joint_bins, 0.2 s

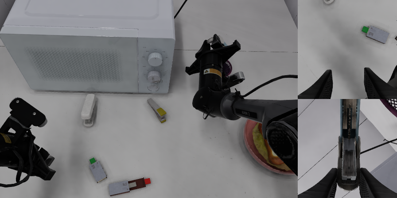R joints 25 123 -72 44 -55 104, 561 -184 184, 99 -16 -6, 6 68 -73, 27. L joints -12 67 -38 -10 48 30, 222 235 156, 29 -19 -94, -55 -83 0, 39. Camera 5 6 708, 56 -1 -83, 1 -100 2

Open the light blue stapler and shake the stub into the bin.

129 128 127 130 128 129 34 128 128 128 128 128 128 102
